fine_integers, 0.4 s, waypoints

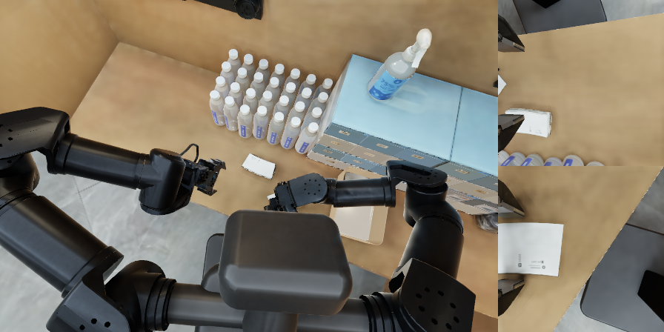R 231 -67 4, 1 0 -100, -29 96 0, 72. L 291 154 163, 14 -22 -96, 93 -31 21, 72. Camera 111 37 962, 28 2 -96, 8 -100 0
23145,-6684,408,-4649,31008,18,7241,29102,15403,16290,23452,16628,-235,7225

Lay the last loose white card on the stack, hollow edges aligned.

23030,-6665,-36,-4720,31000,-14,7302,29128,15404,16281,23462,16622,-234,7258
